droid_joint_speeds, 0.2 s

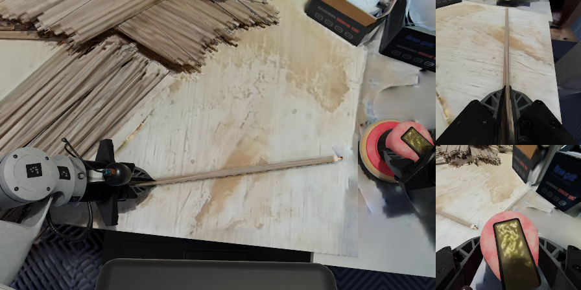R joints -134 -57 124 -121 5 38 53, 290 -327 64, 52 32 -79, 52 -85 -1, 64. L joints 124 -55 -92 -121 15 14 -68, 210 126 11, 10 -64 -76, -99 -16 0, 11. Camera 110 -3 815, 21 1 -98, 3 -100 0

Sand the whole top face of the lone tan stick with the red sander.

[-0.01, -0.01, 0.00, 0.01, 0.00, -0.02, 0.00, 0.72, 0.00, 0.00, 0.00, 0.00, 0.00, 0.00, 0.00, 1.00]
